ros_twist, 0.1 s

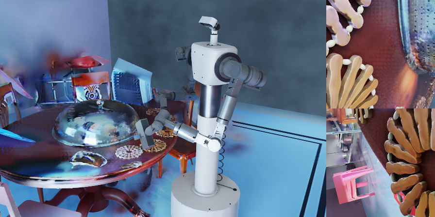R 277 -142 61, 27 85 -46, -13 -44 -89, 93. L 526 56 70, 15 -79 -59, 11 -58 80, 94. Camera 948 1676 882, -32 -88 -34, -94 34 0

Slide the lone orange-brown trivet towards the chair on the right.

right_twist: {linear: {x: -0.040, y: -0.031, z: 0.001}, angular: {x: 0.02, y: 0.02, z: 0.09}}
right_gripper: {position: 0.094}
left_twist: {linear: {x: 0.051, y: 0.039, z: -0.005}, angular: {x: 0.01, y: 0.03, z: 0.05}}
left_gripper: {position: 0.094}
